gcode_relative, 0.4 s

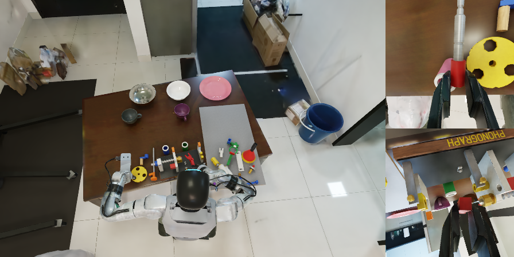R 254 0 116, 53 46 -71, -35 88 31, 12. L 205 360 81, 43 24 -87, 16 -97 -19, 17. Camera -181 -16 1235, 51 3 -86, 7 -100 0

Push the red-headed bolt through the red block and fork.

T1 G91 G1 X-23.7 Y13.6 Z14.5 A23.7 B8.8 C0.7 S0.5
T2 G91 G1 X-23.8 Y-28.3 Z31.9 A18.1 B-6.0 C-18.7 S4.1
